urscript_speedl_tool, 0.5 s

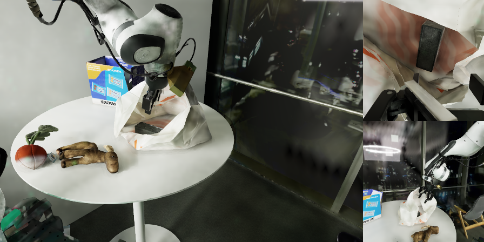R -90 315 733, -18 90 40, -31 33 -89, 70. Camera 484, 2 45 89, 100 -5 0

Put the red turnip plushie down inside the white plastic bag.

speedl(in_tool([-0.115, 0.074, 0.001, -0.19, 0.12, -0.64]), a=5)
rq_move(52)
